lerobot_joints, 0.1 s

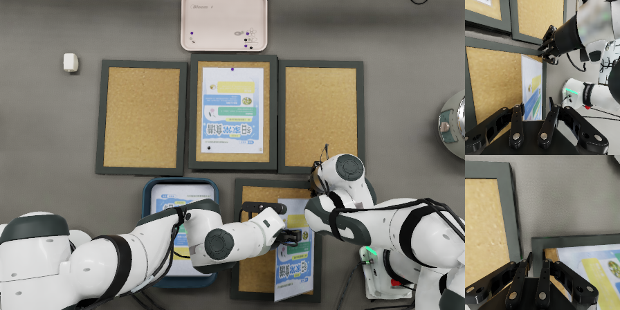R joints 73 5 -23 -164 31 164 114, 221 -274 24, -11 5 -99, -99 6 11, 26. L joints -65 23 -19 -125 -8 182 -71, 76 -171 161, -2 -57 -82, -1 -82 57, 55. Camera 209 -1 1267, 9 0 -100, 0 -100 0
{"right_j1.pos": 72.5, "right_j2.pos": 5.2, "right_j3.pos": -22.8, "right_j4.pos": -163.7, "right_j5.pos": 31.2, "right_j6.pos": 164.3, "right_j7.pos": 114.2, "right_grip.pos": 30, "left_j1.pos": -64.6, "left_j2.pos": 23.3, "left_j3.pos": -19.3, "left_j4.pos": -125.2, "left_j5.pos": -7.7, "left_j6.pos": 181.6, "left_j7.pos": -71.4, "left_grip.pos": 62}

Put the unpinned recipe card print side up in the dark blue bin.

{"right_j1.pos": 72.4, "right_j2.pos": 5.2, "right_j3.pos": -22.8, "right_j4.pos": -163.7, "right_j5.pos": 31.2, "right_j6.pos": 164.3, "right_j7.pos": 114.0, "right_grip.pos": 0, "left_j1.pos": -62.5, "left_j2.pos": 22.2, "left_j3.pos": -20.8, "left_j4.pos": -125.2, "left_j5.pos": -7.1, "left_j6.pos": 180.3, "left_j7.pos": -69.7, "left_grip.pos": 61}
